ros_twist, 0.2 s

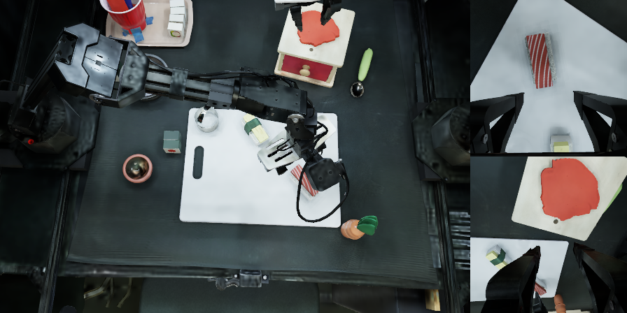R 185 -106 199, 3 -11 -99, 17 -98 12, 37. L -77 -87 88, -17 -14 -98, -53 85 -3, 55. Camera -289 27 845, 28 2 -96, 4 -100 -1

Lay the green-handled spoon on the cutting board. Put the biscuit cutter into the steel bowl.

right_twist: {linear: {x: -0.085, y: -0.049, z: 0.084}, angular: {x: 0.14, y: -0.02, z: -0.23}}
right_gripper: {position: 0.038}
left_twist: {linear: {x: 0.052, y: 0.074, z: 0.020}, angular: {x: 0.03, y: -0.10, z: -0.41}}
left_gripper: {position: 0.056}
